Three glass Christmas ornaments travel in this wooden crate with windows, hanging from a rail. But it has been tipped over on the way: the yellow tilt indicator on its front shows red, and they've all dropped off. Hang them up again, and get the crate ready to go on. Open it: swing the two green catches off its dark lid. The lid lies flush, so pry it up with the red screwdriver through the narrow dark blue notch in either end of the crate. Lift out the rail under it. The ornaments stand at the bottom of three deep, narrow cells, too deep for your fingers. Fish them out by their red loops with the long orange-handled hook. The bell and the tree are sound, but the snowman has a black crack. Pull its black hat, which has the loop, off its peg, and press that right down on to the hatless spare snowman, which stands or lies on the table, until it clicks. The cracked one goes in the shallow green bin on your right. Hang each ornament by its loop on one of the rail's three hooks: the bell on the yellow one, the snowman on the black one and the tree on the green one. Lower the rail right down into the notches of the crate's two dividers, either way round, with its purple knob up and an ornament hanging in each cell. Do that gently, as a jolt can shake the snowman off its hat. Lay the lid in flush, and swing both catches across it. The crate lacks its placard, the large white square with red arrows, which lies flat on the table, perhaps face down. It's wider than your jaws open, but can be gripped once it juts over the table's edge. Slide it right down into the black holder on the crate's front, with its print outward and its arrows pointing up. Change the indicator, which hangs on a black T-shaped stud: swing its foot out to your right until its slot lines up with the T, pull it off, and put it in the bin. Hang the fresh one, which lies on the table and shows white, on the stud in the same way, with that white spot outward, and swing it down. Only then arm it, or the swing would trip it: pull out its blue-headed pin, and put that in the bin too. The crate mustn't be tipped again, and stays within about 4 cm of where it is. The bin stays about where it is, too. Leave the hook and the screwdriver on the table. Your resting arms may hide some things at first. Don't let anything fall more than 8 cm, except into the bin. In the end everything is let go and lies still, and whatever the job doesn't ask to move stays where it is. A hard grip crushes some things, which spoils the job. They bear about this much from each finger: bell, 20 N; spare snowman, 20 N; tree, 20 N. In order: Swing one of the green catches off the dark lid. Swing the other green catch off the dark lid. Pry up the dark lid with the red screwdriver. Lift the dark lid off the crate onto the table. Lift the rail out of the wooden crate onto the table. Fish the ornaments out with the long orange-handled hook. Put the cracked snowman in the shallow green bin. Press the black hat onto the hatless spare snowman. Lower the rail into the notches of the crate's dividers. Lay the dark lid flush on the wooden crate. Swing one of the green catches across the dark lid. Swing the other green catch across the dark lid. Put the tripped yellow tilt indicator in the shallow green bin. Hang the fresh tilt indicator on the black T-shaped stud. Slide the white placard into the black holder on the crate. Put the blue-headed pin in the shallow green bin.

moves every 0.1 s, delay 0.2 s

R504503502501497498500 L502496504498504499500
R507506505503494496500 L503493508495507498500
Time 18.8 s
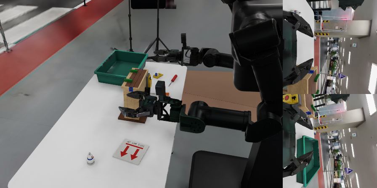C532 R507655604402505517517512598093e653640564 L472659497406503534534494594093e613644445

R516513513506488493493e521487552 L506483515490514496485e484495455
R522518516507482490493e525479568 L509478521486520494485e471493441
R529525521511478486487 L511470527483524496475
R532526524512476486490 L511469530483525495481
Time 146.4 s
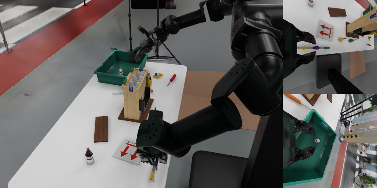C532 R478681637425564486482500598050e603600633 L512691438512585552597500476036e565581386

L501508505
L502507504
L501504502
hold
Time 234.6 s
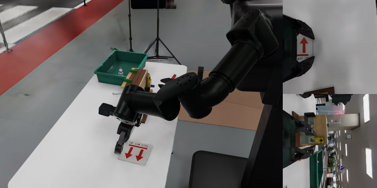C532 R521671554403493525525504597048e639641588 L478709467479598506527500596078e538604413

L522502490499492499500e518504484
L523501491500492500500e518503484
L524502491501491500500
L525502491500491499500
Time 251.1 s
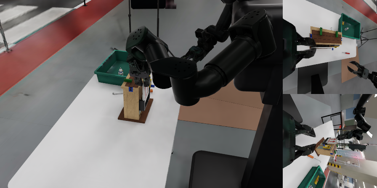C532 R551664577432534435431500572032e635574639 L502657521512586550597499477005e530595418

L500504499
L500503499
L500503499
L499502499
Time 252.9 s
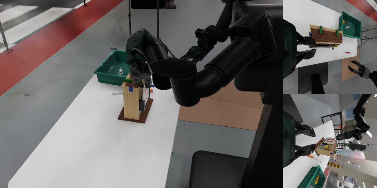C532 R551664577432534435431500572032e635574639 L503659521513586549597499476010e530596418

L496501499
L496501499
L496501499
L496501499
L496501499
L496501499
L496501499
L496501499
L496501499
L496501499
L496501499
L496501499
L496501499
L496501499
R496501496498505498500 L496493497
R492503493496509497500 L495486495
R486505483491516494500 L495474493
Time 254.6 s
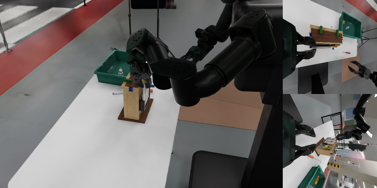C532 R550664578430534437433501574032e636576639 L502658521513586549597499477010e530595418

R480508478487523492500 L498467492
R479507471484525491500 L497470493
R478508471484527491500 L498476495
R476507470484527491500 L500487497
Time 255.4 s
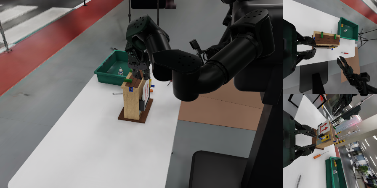C532 R532671562410540484502540592032e641606628 L500645517511586549597500478011e530590416

R487500483492511498500 L501498500
R494501493496505498500 L501498500
R498500496
Re504502496
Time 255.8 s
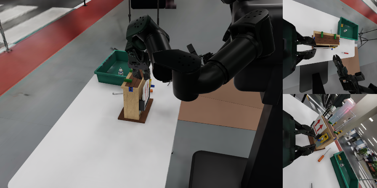C532 R526672556410543497521550584032e642621618 L500645517512586549597500477011e530590416

Re504502496
hold
hold
hold
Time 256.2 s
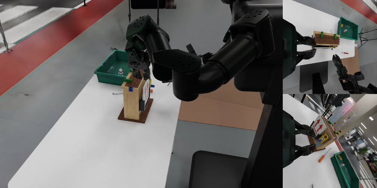C532 R526672556410544497521550584032e642622617 L500645517512586549597500477011e530589416

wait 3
R492503500
R484507499
R479508500499500501494
R481507500499500501494
R484506502500500500495
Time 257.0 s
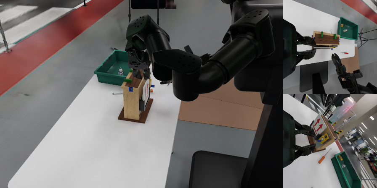C532 R521675555410543495521551583030e640625615 L500645517512586549597500477011e530589415

R486504501
R488503501
R492502501
R493502501
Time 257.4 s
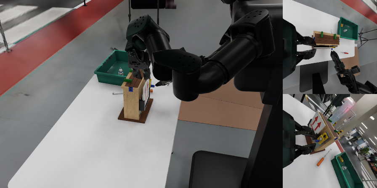C532 R517677555410544495520551583027e637627613 L500645517512586549597500477011e530589415

R493502501
R492503501
R492503501
R494502501
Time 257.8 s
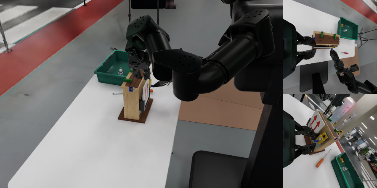C532 R515678555410544495520551583027e636629612 L500645517512586549597500477011e530589415

R496500501
R498500501
hold
hold
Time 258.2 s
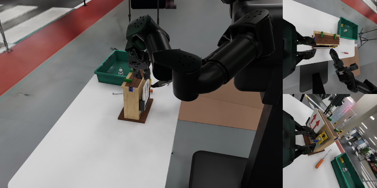C532 R513679555410544495520551583027e635629612 L500645517512586549597500477011e530589415

hold
R499499501500500500480
R500500500500500500480
R500500500500500500486
R500500500500500500494
R500500500500500500494
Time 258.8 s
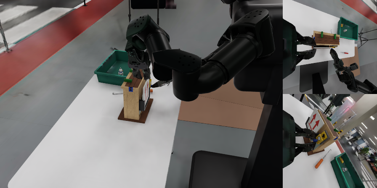C532 R513679555410544495521551583013e635629612 L500645517512586549597500477011e530589415

R500500500500500500494
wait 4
R505500499
R509500498
R513501497
R512501497
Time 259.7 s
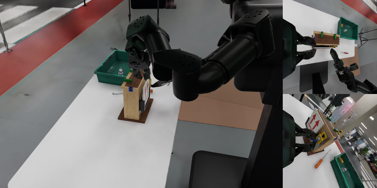C532 R514678555410543495520551583013e636629612 L500645517512586549597500477011e530589415

R511502497
R508502498
R508502499
R508501499
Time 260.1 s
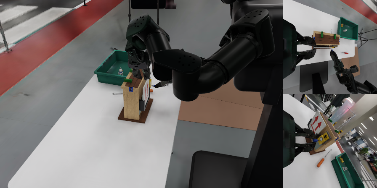C532 R518678554410543495520551583013e638628612 L500645517512586549597500477011e530589415

R510502498
R507502498
R504502499
R502501500
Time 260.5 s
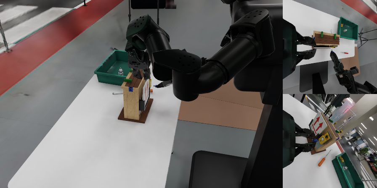C532 R520678553410543495520551583013e639628612 L500645517512586549597500477011e530589415

R502501500
R502501500
R502501500
hold
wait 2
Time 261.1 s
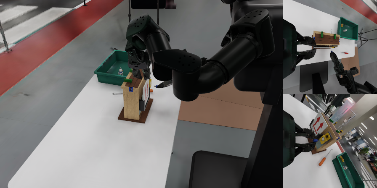C532 R520678553410544495521551583013e639626614 L500645517512586549597500477011e530589415

hold
R500498507
R500496515502499499490
R499491531504499499490
R498486543506499499490
R491483552508499499490
R484483553509499498490
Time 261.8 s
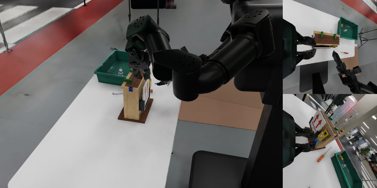C532 R521676564411546496521547586013e638620620 L500645517512586549597500477011e530589415

R472485551510499498490
R464487548510499498490
R456492543511499497490
R450494539511500497490
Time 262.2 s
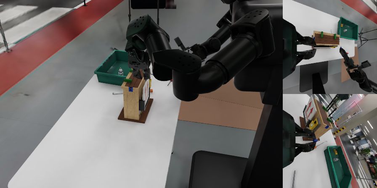C532 R513673583415552501522535591013e634610629 L500645517512586549597500477011e530589415

R446496534510500497490e470520492
R444499532510500497490e465523488
R446503532509501496490
R447505531509501496490
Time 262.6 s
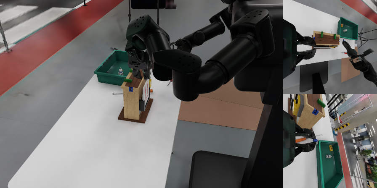C532 R493677599420559509523516596013e620614627 L500645517512586549597500477011e530589415

R454507531509501496490
R461510531508501495490
R472507524506501496490
R481502516504500498490
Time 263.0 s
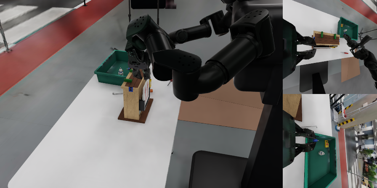C532 R479682610424563517525503597013e608617624 L500645517512586549597500477011e530589415

R490500506
R495499502
R498499499
R499499499
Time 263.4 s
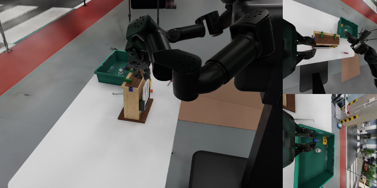C532 R474682615426564519525499597013e602617623 L500645517512586549597500477011e530589415

R499499499
R499499499
R498499499
R498499499
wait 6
R500500500500500500518
R500500500500500500518
R500500500500500500515
R500500500500500500506
hold
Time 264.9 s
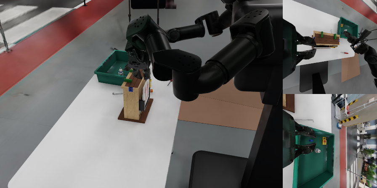C532 R474682614426564519525500597028e601617622 L500645517512586549597500477011e530589415

hold
hold
hold
hold
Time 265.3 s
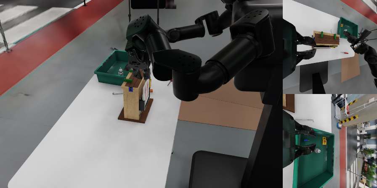C532 R474682614426564519525500597029e602617623 L500645517512586549597500477011e530589415

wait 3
R503495499500500500505 L501498495500500500510
R505489499500500500505 L502495490500500500510
R509481500500501500511 L502491484500500500523
R511477500500501500509 L502488481501500500518
R511474498500500500514 L502487480501500500527
R511476499500500500510 L502489481500500500520
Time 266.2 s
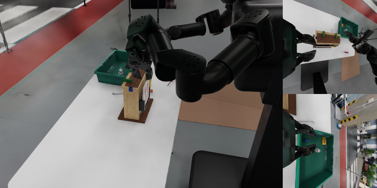C532 R477676613426564519525500597039e603615625 L501642512512586550597499477031e532587411

R507484500500500501507 L501493488500500500513
R507488501500500500510 L500495492500500500514
R508489500500500500508 L501496494500500500511
R505487501501500500506 L501496495500500500508
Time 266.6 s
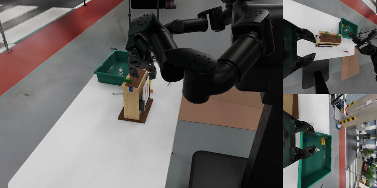C532 R480668612426564518524501597052e606612628 L502639506512586549597499477054e536585406

R505491501 L501497496
R503491501 L501497497
R503491502 L500498498
R503491501 L500499500
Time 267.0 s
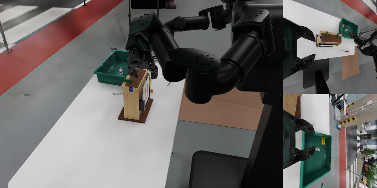C532 R482665612426565518524500597056e608610629 L502637504512586549597499477060e537584405

R503492501
R503493501
R502496502
R501498502
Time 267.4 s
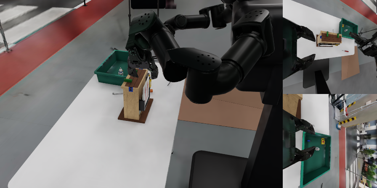C532 R483662611426565518524500597056e608609630 L502637504513586549597499477060e537584405

hold
hold
hold
hold
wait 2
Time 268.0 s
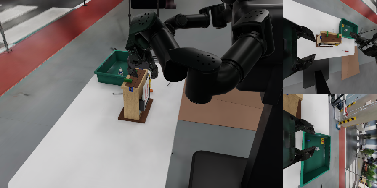C532 R483662612426564519524500597056e608609630 L502637504513586549597499477060e537584405

hold
hold
hold
hold
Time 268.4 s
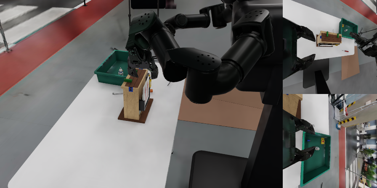C532 R483662612426564519524500597056e609609630 L502637504513586549597499477060e537584405

hold
hold
hold
hold
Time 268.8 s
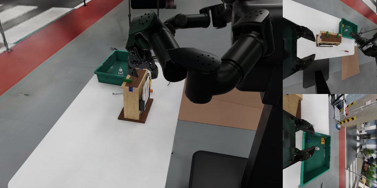C532 R483662612426564519524500597056e609609630 L502637504513586550597499477060e537584405

done
